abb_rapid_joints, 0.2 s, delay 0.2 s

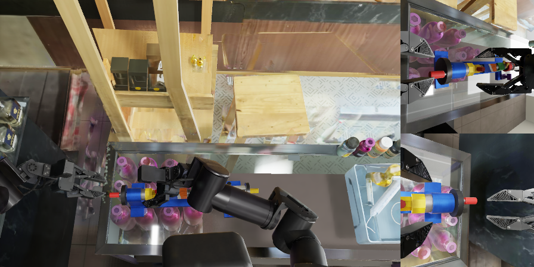R joints -43 -12 66 -106 -4 64 46, 340 178 136, -3 59 -80, 100 5 0, 69. L joints 76 103 35 -84 46 -28 -53, 349 324 151, 0 -71 -71, -100 0 0, 35. Camera 52 12 1342, 39 -1 -92, 2 -100 2
T_ROB_R: MoveAbsJ [-43.4,-12.0,66.1,-105.9,-4.4,64.1,46.0], vmax, fine, tool0;
T_ROB_R: g_MoveTo 68.7;
T_ROB_L: MoveAbsJ [75.7,103.4,35.5,-84.4,45.8,-28.4,-53.2], vmax, fine, tool0;
T_ROB_L: g_MoveTo 35.2;

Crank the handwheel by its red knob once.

T_ROB_R: MoveAbsJ [-42.1,-8.5,67.7,-98.0,-3.4,58.9,44.0], vmax, fine, tool0;
T_ROB_R: g_MoveTo 69.4;
T_ROB_L: g_MoveTo 35.7;
